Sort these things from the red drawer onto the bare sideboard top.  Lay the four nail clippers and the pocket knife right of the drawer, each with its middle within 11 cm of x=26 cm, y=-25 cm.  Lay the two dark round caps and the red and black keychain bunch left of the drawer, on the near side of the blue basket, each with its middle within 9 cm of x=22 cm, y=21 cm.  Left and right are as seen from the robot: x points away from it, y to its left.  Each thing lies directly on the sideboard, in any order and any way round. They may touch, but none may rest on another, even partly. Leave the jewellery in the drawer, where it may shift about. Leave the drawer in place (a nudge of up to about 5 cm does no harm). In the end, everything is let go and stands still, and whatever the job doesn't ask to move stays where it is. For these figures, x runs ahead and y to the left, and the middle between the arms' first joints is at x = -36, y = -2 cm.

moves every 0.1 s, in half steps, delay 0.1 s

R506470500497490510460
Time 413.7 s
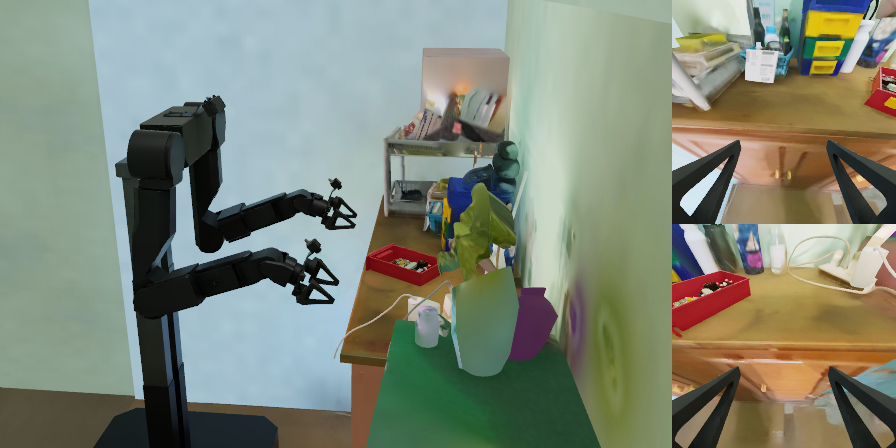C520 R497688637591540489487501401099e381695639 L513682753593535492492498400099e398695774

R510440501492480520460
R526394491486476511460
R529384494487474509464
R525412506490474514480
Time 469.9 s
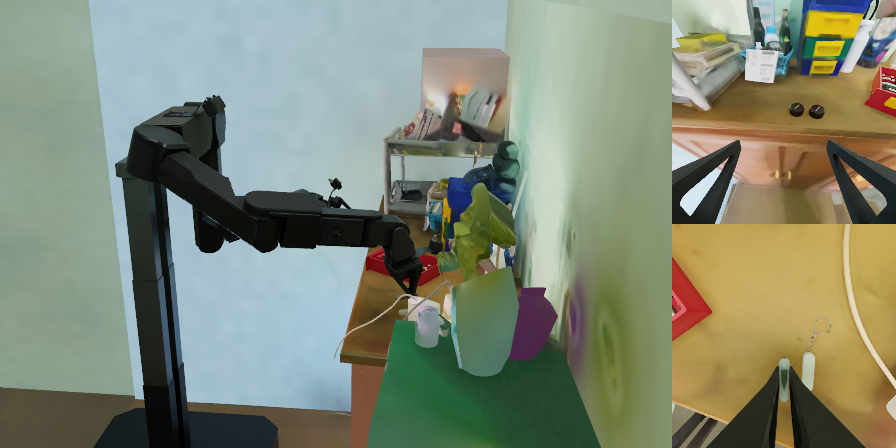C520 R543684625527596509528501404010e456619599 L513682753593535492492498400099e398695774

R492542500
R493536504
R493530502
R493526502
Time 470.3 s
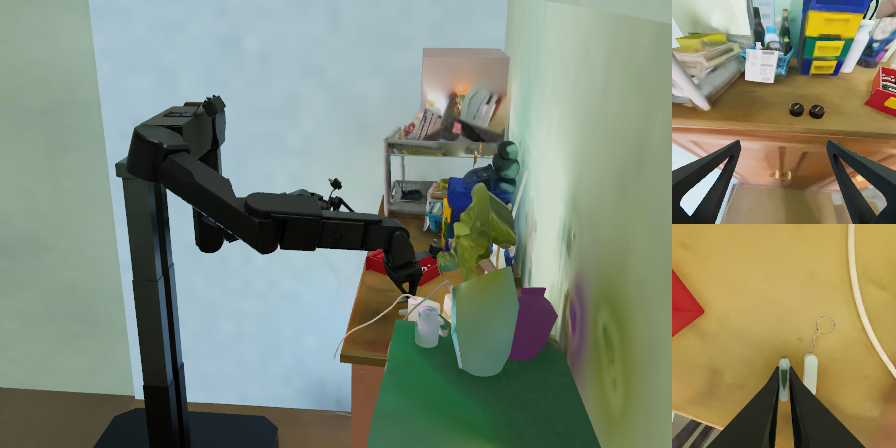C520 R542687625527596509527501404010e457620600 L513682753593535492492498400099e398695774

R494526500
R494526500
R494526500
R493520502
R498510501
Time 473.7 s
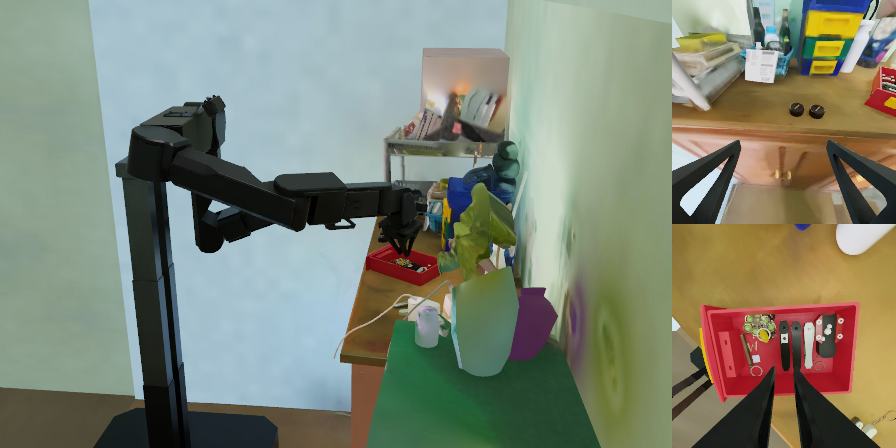C520 R543678674516597519572502430020e471616623 L513682753593535492492498400099e398695774

R509506498
R506508500500498500500
R505506506
R503508503
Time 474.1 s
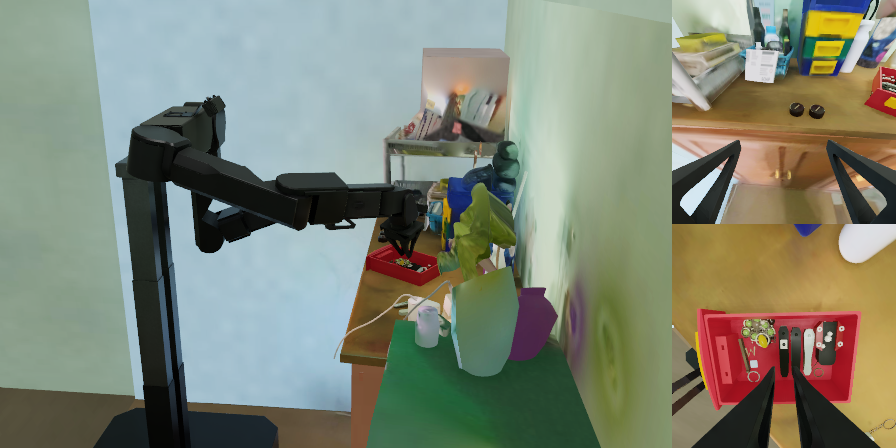C520 R545679675517597520574501432020e472616625 L513682753593535492492498400099e398695774

R501512502500498500500
R499516504
R499512502500498500500
R499504502
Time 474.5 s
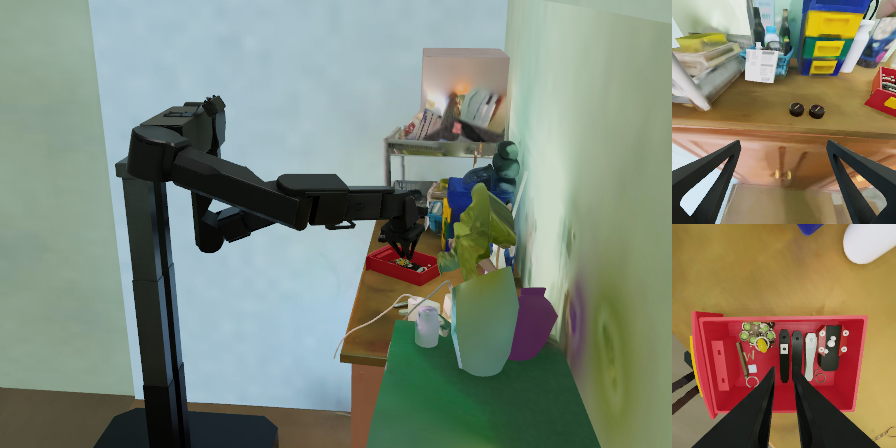C520 R545682676517596520575501433020e472617626 L513682753593535492492498400099e398695774

hold
hold
hold
hold
R502510501500500500480
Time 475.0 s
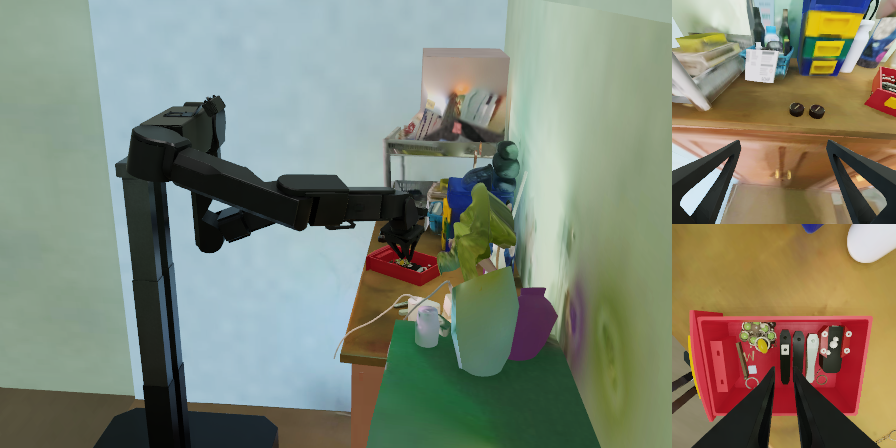C520 R545682676517597520575501434020e472617627 L513682753593535492492498400099e398695774

R502518501500500500480
R499526498500500500492
R497526497
R497520497
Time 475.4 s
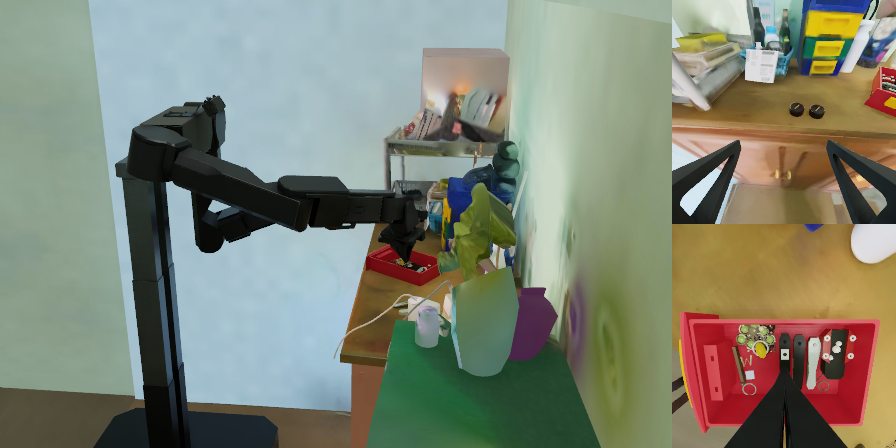C520 R545685676518596520575500434000e472618628 L513682753593535492492498400099e398695774

R501516498
R499516502
R498520499
R496514499
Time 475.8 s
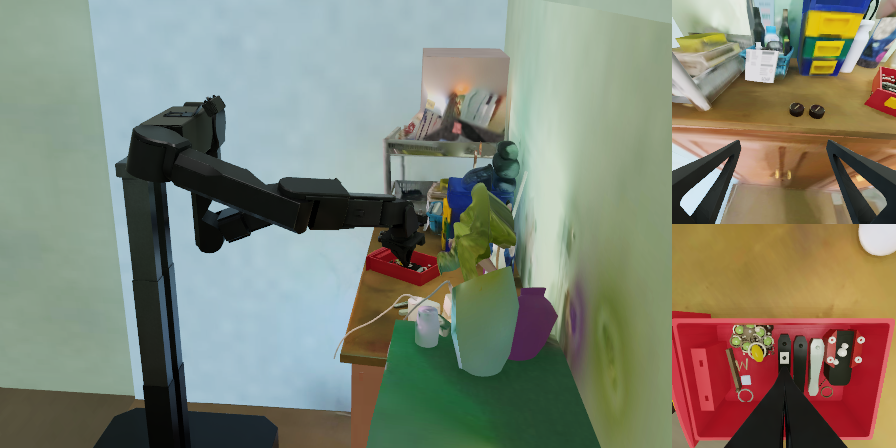C520 R545688676518596520575500434000e472620628 L513682753593535492492498400099e398695774

R499508498
R499508498
R499508498
R499508498
R499508498
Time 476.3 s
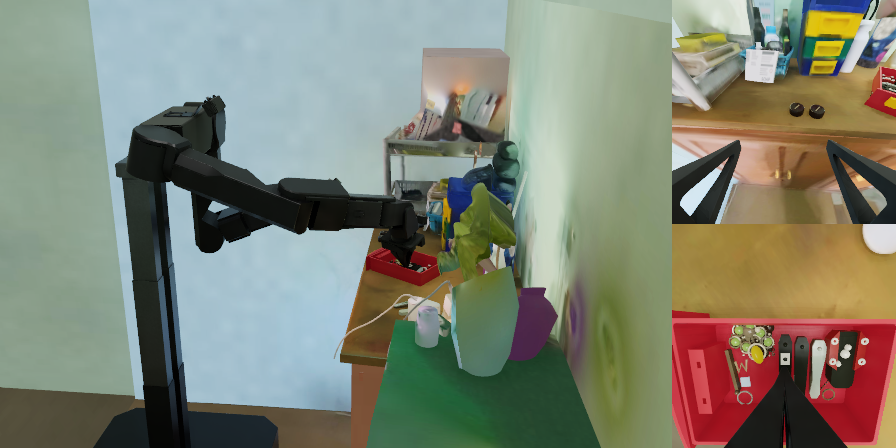C520 R545688676518596521575500434000e472620629 L513682753593535492492498400099e398695774

R497508497
R497508497
R497508497
R496508499
R497508497
R496508499
R496508499
R497508497
R491508502
R486510504
R482510505
R476510511
R473512507
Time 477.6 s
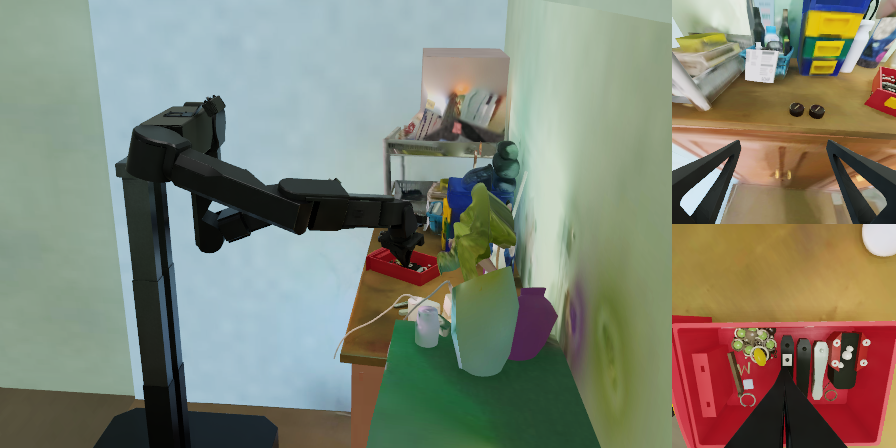C520 R545688677519596520574500433000e472620628 L513682753593535492492498400099e398695774

R473512507
R478498504
R485482502
R498462499
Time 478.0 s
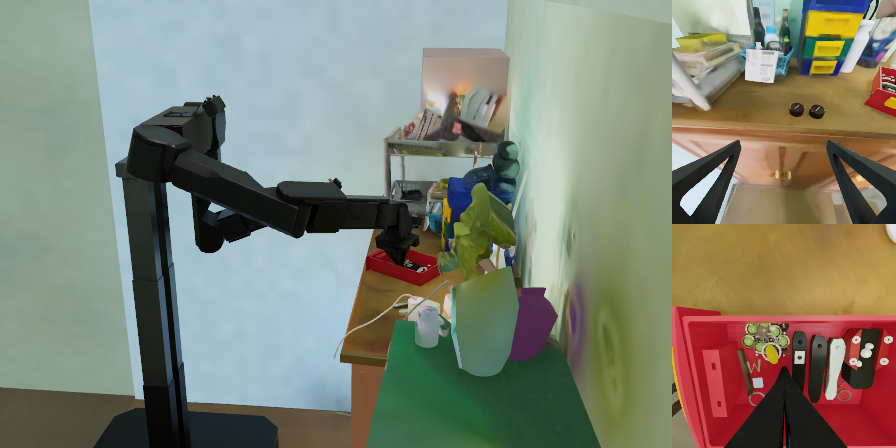C520 R541689678517597520575500434000e471621627 L513682753593535492492498400099e398695774

R504454501
R507456504
R509462505
R504476501
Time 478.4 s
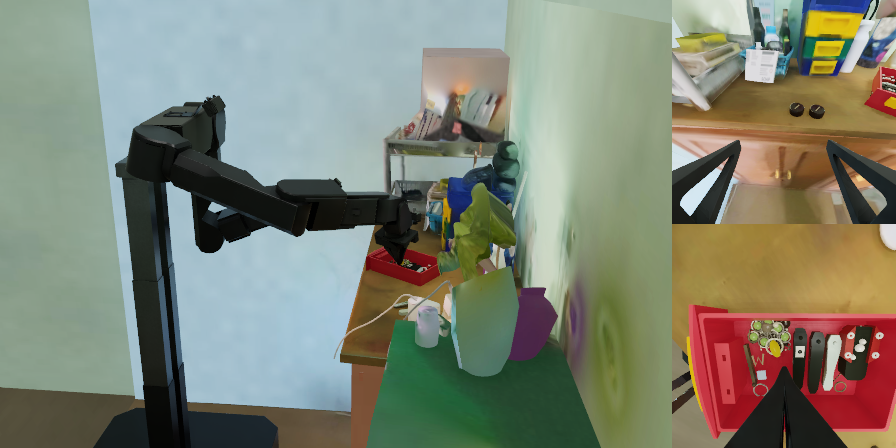C520 R541687678516597519575500434000e471620626 L513682753593535492492498400099e398695774

R502480501
R502480501
R502480501
R504482499
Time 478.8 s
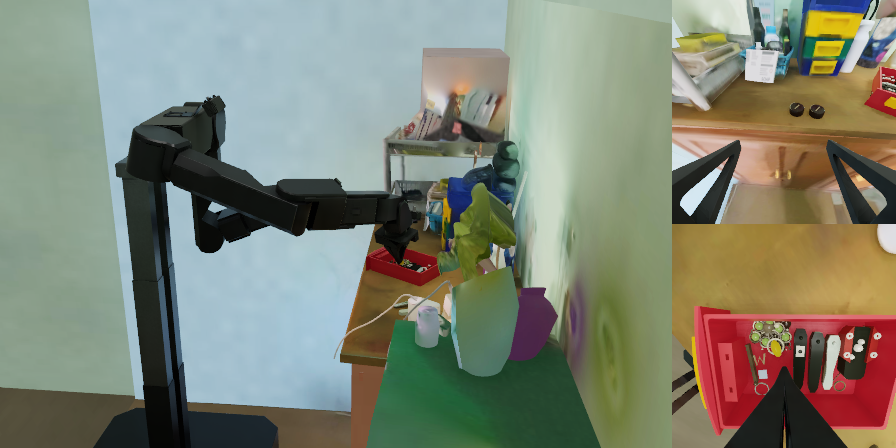C520 R541686679516597519575500434000e471620626 L513682753593535492492498400099e398695774

R502488499
R500496500
hold
hold
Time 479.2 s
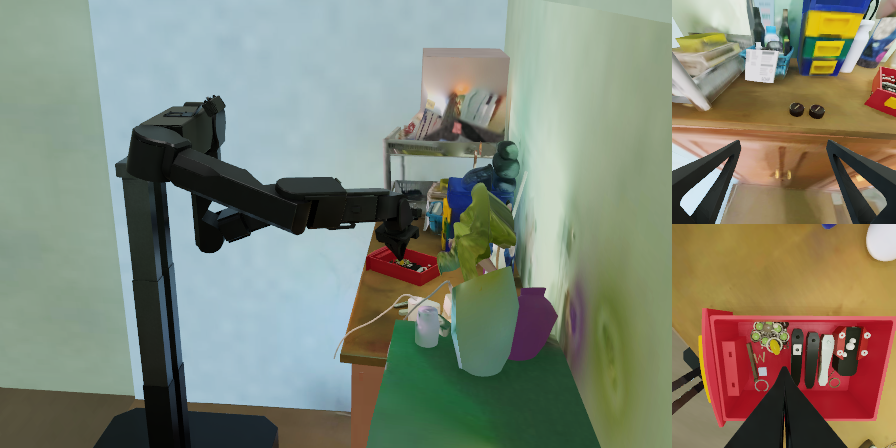C520 R542684678517596520575500434000e471619625 L513682753593535492492498400099e398695774

hold
R503506490500502500522
R503510484500502500522
R504512478499504502517
R504516480
R504520480
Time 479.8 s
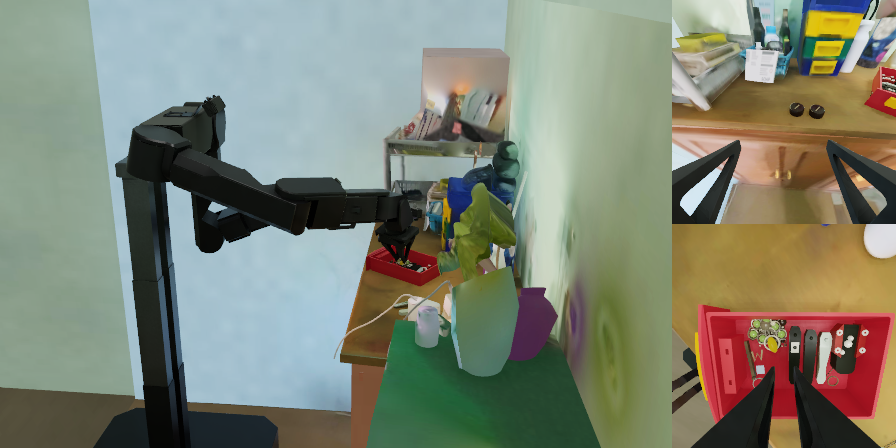C520 R542684677517596520575500434021e471619624 L513682753593535492492498400099e398695774

R504522480
R504518480
R503522482498506501500
R502526486
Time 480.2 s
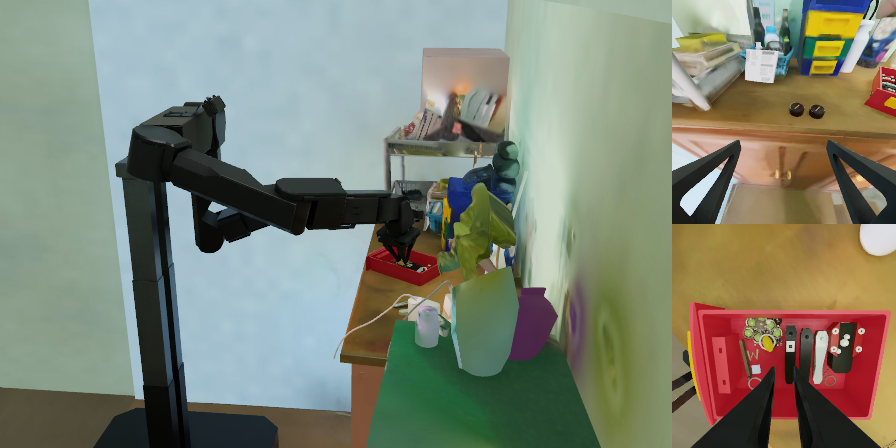C520 R543684676518596521575500434021e471619624 L513682753593535492492498400099e398695774

R499526489
R497526489
R497526491
R497524491
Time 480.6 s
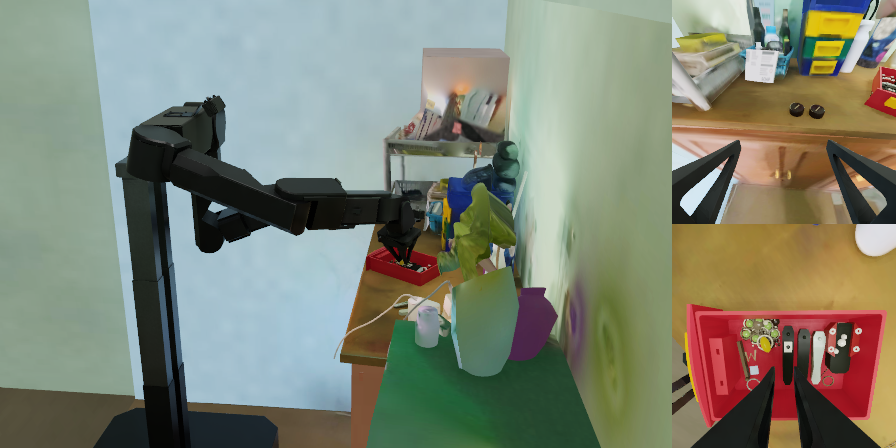C520 R543684676518596521575500433021e471619624 L513682753593535492492498400099e398695774

R496524493
R496524493
R495520494
R499510496
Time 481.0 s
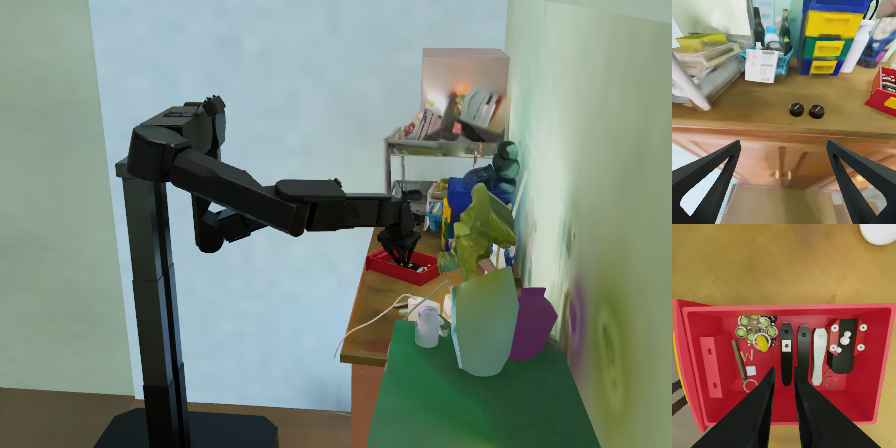C520 R543686675517596520574501433021e471620624 L513682753593535492492498400099e398695774

hold
hold
hold
hold
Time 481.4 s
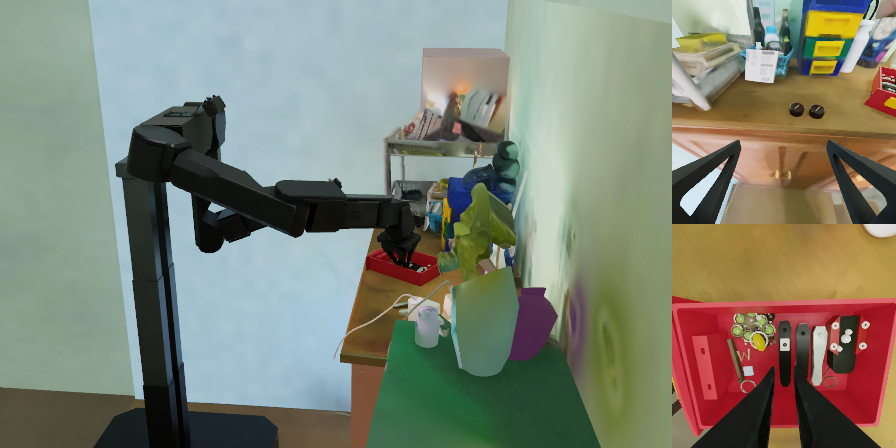C520 R543687674517597520574501432021e471620624 L513682753593535492492498400099e398695774

hold
R498502501
R497504503
R496506505
R496508505
R496510505
R499512504
